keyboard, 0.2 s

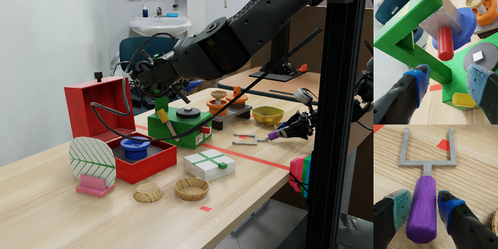R 261 438 1131, -91 39 15, 16 0 99, 22. L -31 257 1055, 25 24 94, 66 66 -35, 33. Camera 470, 0 34 94, 100 1 0

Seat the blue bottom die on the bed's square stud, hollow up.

R> z16
